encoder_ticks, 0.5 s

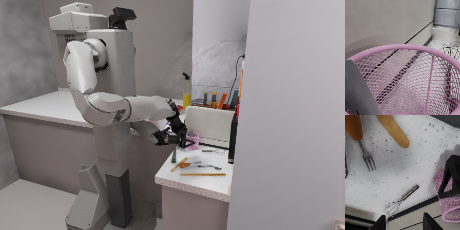R joints -63 -44 96 113 80 40 37, 468 -8 156, 26 33 -91, -69 72 7, 32. L joints -20 2 -17 -93 -1 -14 -41, 478 172 54, 92 39 -6, 40 -92 0, 82. Camera 803 -1135 717, -31 89 -34, 94 33 0
1327,1547,3137,3336,2957,2507,2471,32,1817,2074,1853,985,2035,1888,1579,82

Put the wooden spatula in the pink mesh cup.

1321,1482,3177,3319,3210,2537,2215,33,1817,2074,1853,985,2035,1888,1579,77
